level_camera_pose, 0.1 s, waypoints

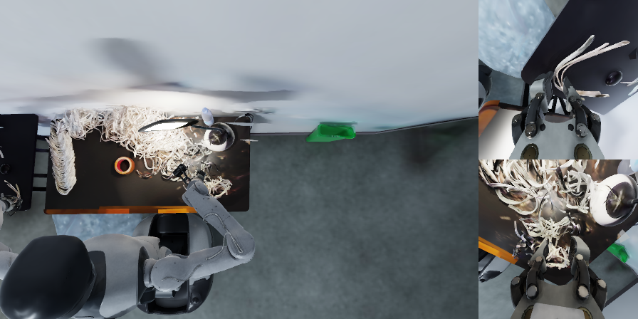R -222 1351 61, -12 91 41, 69 -22 69, 40. L -1295 1464 -88, -30 95 13, -67 -30 68, 17. Camera 1501, 0 99 10, 100 0 0
R444838265488591541569478569040 L176866228470595513433470568017

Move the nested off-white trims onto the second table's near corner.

R444838265488591540569479569040 L176868228471595513433470568002
